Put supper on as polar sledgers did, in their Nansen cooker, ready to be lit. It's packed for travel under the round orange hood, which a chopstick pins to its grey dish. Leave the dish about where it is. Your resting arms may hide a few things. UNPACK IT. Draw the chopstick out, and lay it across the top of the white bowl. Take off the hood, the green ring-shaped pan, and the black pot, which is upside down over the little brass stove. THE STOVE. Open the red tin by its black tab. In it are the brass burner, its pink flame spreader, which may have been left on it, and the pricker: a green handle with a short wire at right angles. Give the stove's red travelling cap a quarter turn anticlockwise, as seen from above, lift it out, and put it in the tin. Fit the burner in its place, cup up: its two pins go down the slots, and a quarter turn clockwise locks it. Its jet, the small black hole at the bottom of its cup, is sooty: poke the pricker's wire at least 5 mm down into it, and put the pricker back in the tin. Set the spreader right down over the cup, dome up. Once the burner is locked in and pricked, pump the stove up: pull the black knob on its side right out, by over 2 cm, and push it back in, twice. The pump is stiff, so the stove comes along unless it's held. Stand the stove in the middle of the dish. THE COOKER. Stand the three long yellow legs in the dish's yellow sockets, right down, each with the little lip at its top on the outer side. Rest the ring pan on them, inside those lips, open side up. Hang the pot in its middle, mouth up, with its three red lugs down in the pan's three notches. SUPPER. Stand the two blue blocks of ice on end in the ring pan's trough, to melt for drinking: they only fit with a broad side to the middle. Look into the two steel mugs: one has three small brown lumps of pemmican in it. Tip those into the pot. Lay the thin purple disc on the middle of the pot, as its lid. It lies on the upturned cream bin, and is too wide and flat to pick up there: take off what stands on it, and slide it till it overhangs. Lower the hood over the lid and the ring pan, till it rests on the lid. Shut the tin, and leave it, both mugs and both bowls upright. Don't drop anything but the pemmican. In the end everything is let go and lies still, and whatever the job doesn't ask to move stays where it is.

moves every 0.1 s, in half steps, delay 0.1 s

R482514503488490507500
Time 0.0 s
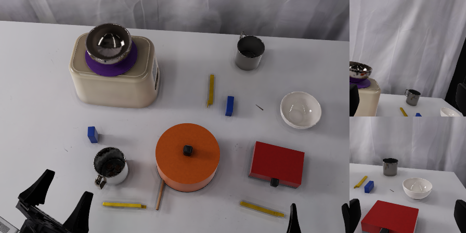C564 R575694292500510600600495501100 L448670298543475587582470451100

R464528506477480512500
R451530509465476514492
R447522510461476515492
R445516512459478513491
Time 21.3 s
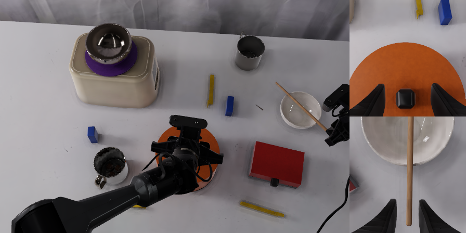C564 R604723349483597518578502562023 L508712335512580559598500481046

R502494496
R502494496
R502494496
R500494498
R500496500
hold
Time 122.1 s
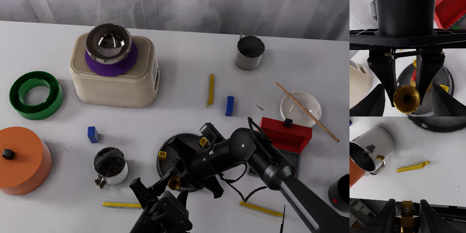C564 R498706310434575495563551441025 L500696305541544580564549440047

L500500502502500498460
L498498502502500498460
L498500500502500500469
L496504500500498502488
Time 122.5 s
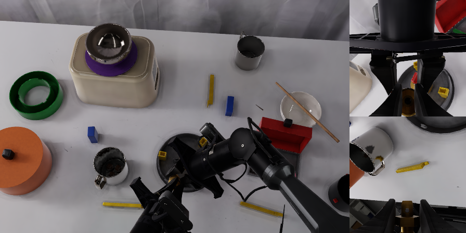C564 R498706310434575494563550440025 L500695305542542580564549441000

L496502500
L496502502
L496502502
L496502502
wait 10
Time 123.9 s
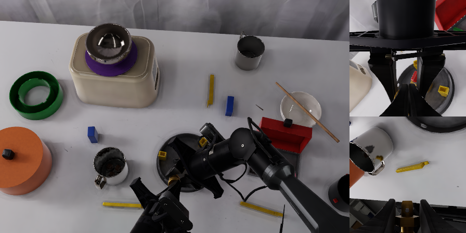C564 R498706310434575494563550440025 L500696305541543580564549441000

hold
hold
L500500500500500500540
L500500498500500500540
L500500500500500500532
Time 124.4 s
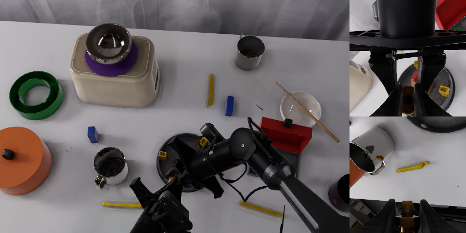C564 R498706310434575495563550440025 L500696305541543581564549441031

L500500500500500500512
hold
hold
hold
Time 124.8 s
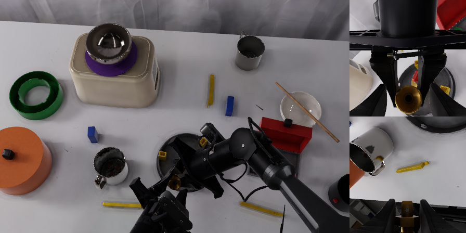C564 R498706310434575495563550440025 L500696305541543581564549441043

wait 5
L500502502
L500506502
L502510504
L502510504
L502508502
L502504500
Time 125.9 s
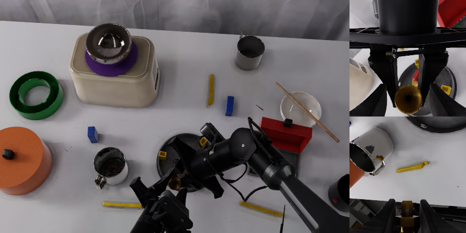C564 R498706310434575495563550440025 L500697306540543581564550442043

L502504500
L504504498
L504504498498504498460
L504502498498504498460
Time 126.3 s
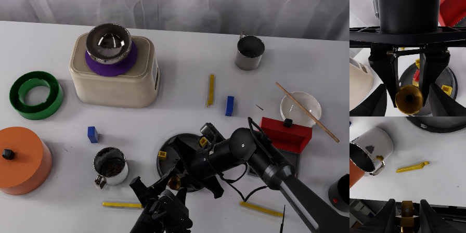C564 R498706310434575495562550440025 L500697306540543581564550442028

L504502496498504498472
L502502498500502498474
L502502498500502498474
L502502498498502498474
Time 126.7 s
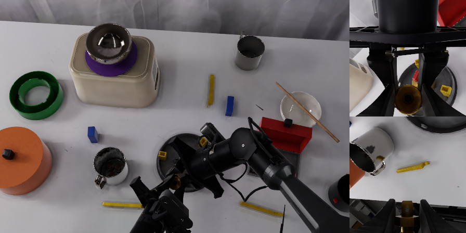C564 R498706310434575495562550440025 L500697306540542581564550442027

L502502498
L502502498
L502502498
L502502498
L502502498
L502502498
L502502498
L502502496
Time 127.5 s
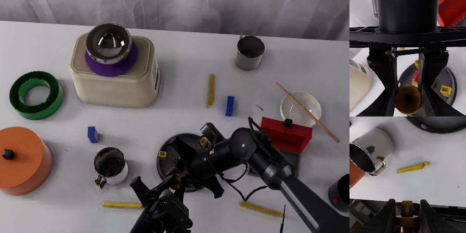C564 R498706310434575495562550440025 L500697306541543581564550441027

hold
R500500500502500500514
R500500502502500500511
R500500502500500500506
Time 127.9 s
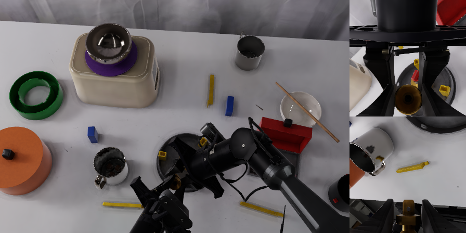C564 R498705310434575495563551441035 L500698306542544580564549440027

L500494502
L500494504
R498504502 L498494504
R514488505502500498500 L468490508496490500490
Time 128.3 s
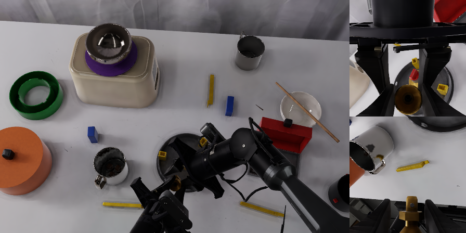C564 R498705310434575494563551441035 L500698306542544580564549440027

R529474510506500496500 L441486514488482501490
R541460511506498494500 L417482518484476501490
R537472513506500494500 L439486514488484503490
R527494518511496487500 L437488512488482501490
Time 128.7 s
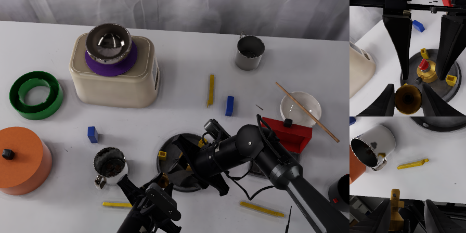C564 R501700310435576495565552444035 L491696308534550580570543443027

R518514523517492483500 L429486515484480499490
R514518525519490481500 L427486515484478497490
R512524527523486478500 L421486515482476495490
R510532529524482476500 L417484516479474491490
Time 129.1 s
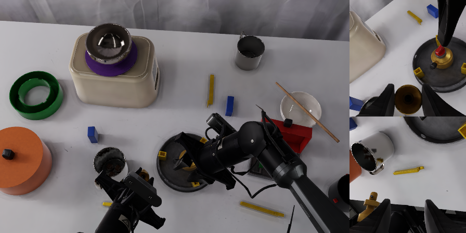C564 R504700313441581498572551453035 L479695310526557578578536448027

R508532528521486479500 L431486513483478493490
R508532534523484478500 L433484513483476491490
R508532536524484476500 L431480515483472487490
R506528532521486481500 L447478512487478489490
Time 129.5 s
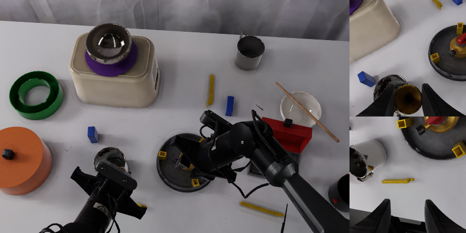C564 R505703316450587502581548467035 L466694313516564575587526459027

R508530536523484478500 L451488509489480491490
R507532538526480476500 L449496510489478491490
R509536543530476472500 L463496509493484492490
R509536545532476470500 L484494505498494494490
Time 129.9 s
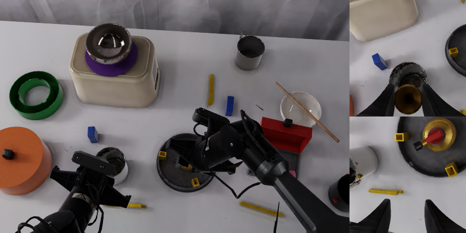C564 R506707319460591507590541483035 L456694314508569572594520471027

R509536545532474470505 L502492502
R509536545532474470505 L506492502
R509534545530472470500 L508492501
R509534545530472468500 L506490502
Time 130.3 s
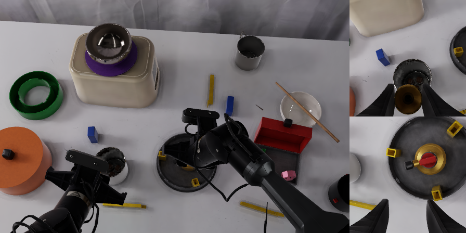C564 R507711324473595516596527503039 L456694314508570571594519472027

R507532546528472468500 L506492502
R507532546528470468500 L506492502
R507530544526470470500 L506492502
R505528542524474474500 L506492502
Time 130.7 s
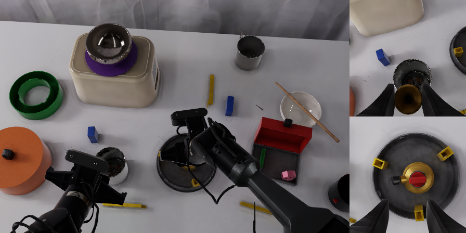C564 R508715329485596525597509522039 L456694314508570571594518472027

R504522536521478479500 L508492501
R502520530515484485500 L506492502
R500522524511488487500 L504494502
R499524520509490489500 L504494502
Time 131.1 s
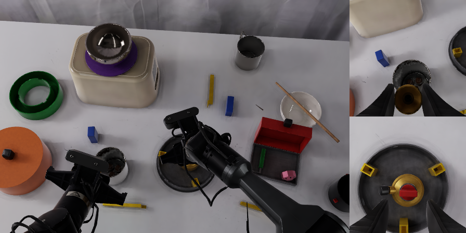C564 R509718333491595531595499532039 L456694314509569572594519471027

R499526520509490489500 L504494502
R499524520509490491500 L504494502
R501522516508494493500 L504494502
R503518512506496496500 L504494502
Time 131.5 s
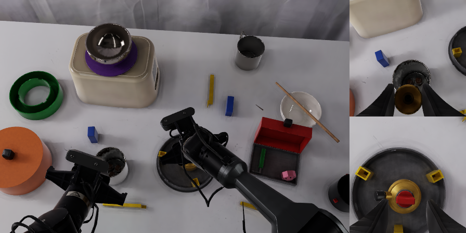C564 R509719334493594534593494536039 L456694314509569572594519470027

R503516508 L502496502
R501514508
R501514508
R501512508
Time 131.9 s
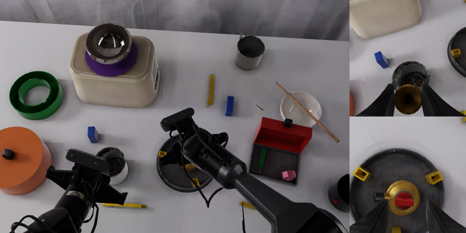C564 R509720335493594534593493536039 L457693314510569572594518470027

R501512508
R501512508
R501512508
R501512508
R500512506
R500508502
R500504500
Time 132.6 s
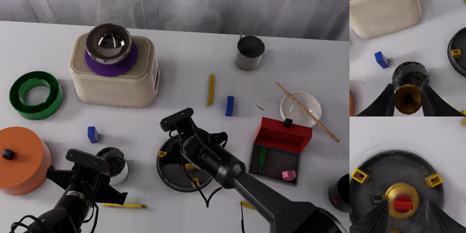C564 R509721335494593535592492537039 L457693314510569572594518470027

hold
hold
R500508498500514500500
R502514498498528500500
R502524498498526500500
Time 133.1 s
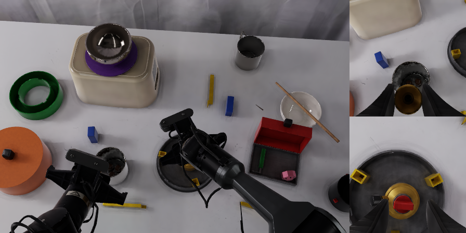C564 R509722335496593536594492532039 L457693314510569572594518470027

R502526498498518500500
R502524500500510500500
R502522500500506500500
R502514500
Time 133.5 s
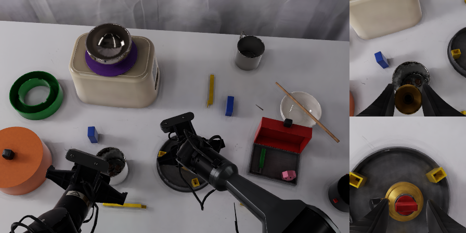C564 R509726335499594535597492525039 L457693314510569572594518470027

R500514500
R500514500
R500518500
R500518500
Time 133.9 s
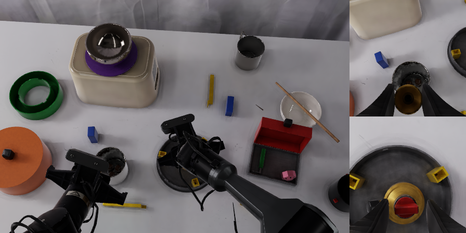C564 R509728335499594535597492524039 L457693314510569572594518470027

R500512502
R500506502
hold
hold
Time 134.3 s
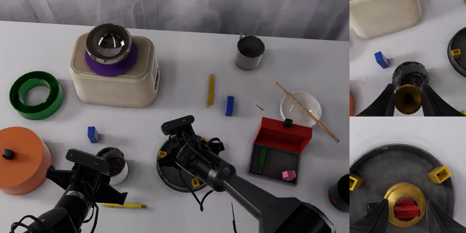C564 R509730335499594535597492524039 L457693314510569572594518470027

R500502500500502500495
R500502500500502500495
R500500500500500500495
R500500500500500500495
R500500500500500500495
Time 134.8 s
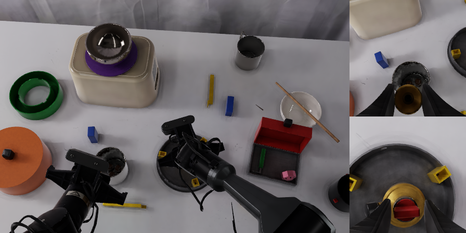C564 R509730335499594535597492524033 L457693314510569572594518470027

R500500500500500500495
R500500500500500500495
R500500500500500500495
R500500500500500500495
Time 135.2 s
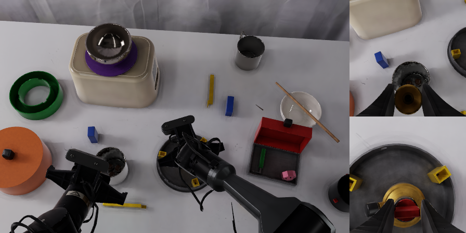C564 R509730335499594535597492524027 L457693314510569572594518470027

R500500500500500500495
R500500500500500500495
R500500500500500500509
R502500500500516500500
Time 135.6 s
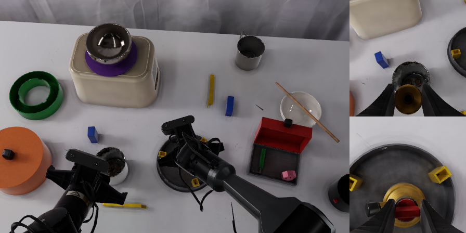C564 R509730335499594535597492524026 L457693314510569572594518470027

R502500500500532500500
R504500500498544500500
R504500500498550500500
R504500500498550500500
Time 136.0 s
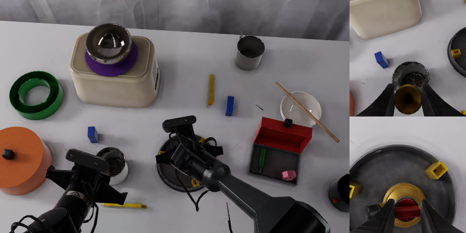C564 R509730335505593535600492505026 L457693314510569572594518470027

R506500498498552500500
R506500498498536498500
R506500498498520498500
R504500498500508498500
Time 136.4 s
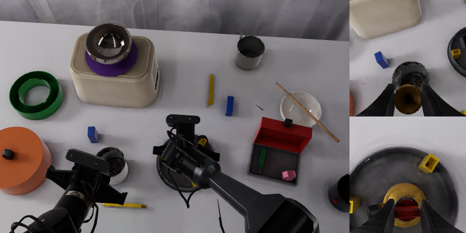C564 R509730335512593534598493484026 L457693314510569572594518470027

hold
hold
R504500498
R504500498
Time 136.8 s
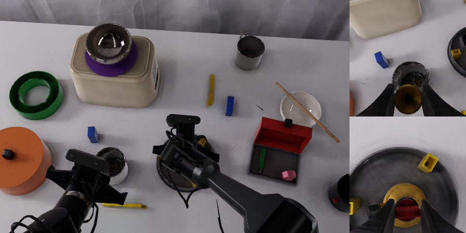C564 R509730335512593534598493483026 L457693314510569572594518470027

R504500498
hold
hold
R502500500498484498500
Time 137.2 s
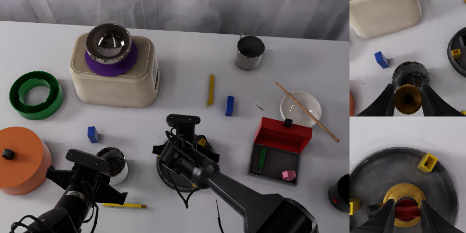C564 R509730335513593534598493482026 L457693314510569572594518470027

R500500500498468498500
R498500500500456500500
R500500498500452500500
R500500498500452502500
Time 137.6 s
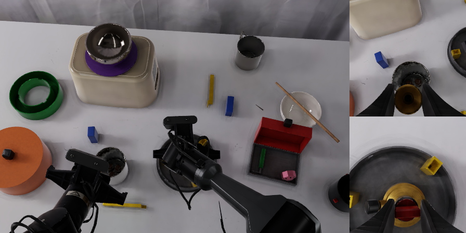C564 R509730335508593536600491502026 L457693314510569572594518470027

R500500500500452502500
R502500498498452502500
R502500498498452502500
R502500498500452502500
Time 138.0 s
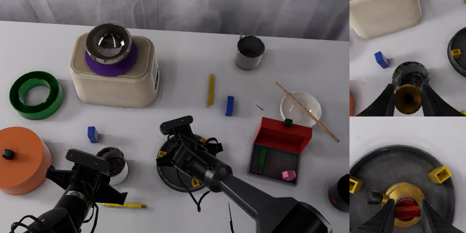C564 R508730335498593536595491528026 L457693314510569572594518470027

R502500498500454500500
R500500498500454500500
R502500498500452500500
R502500498500452502500
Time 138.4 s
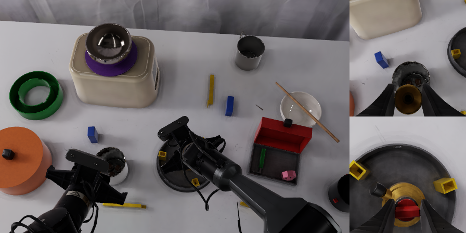C564 R508730335490594534585490552026 L457693314510569572594518470027

R502500498500452502500
R502500498500454502500
R502500498500454502500
R502500498502454502500
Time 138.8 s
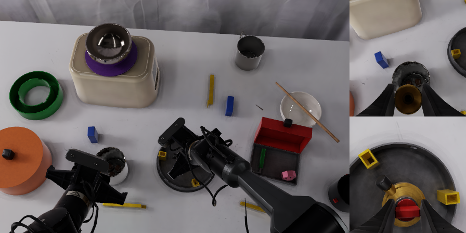C564 R508730335481594529568491573026 L457693314510569572594518470027

R502500498502452502500
R502500498502452502500
R502500498500452500500
R502500498500454500500
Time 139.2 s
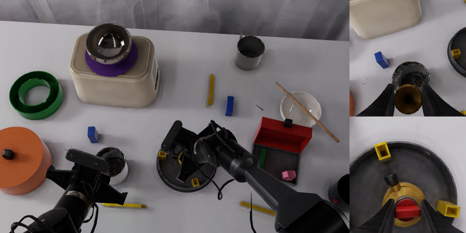C564 R507730335474594523545491589026 L457693314510569572594518470027

R502500500500454500500
R502500500500454502500
R502500500500454502500
R502500500500454502500
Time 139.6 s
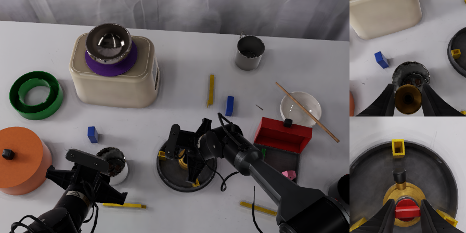C564 R507730335469594515521491597026 L457693314510569572594518470027

R502500500500454500500
R502500500500468500500
R502500502500484502500
R502486502
